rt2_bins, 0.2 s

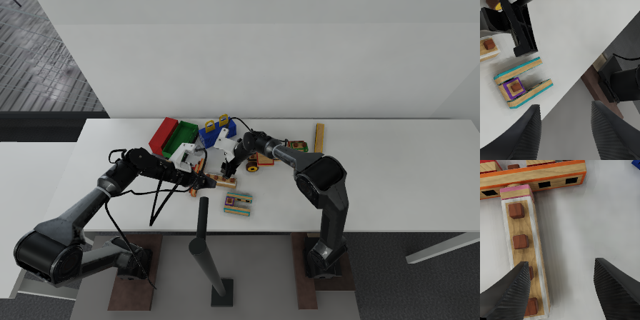R 325 8 84, 16 44 -89, 95 -31 2, 51. L 182 58 210, 7 -76 -64, -50 -59 64, 38. Camera -175 -37 889, 54 0 -84, 0 -100 0

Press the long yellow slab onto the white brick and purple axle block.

0 146 114 132 127 128 109 111 128 128 128 128 128 128 149
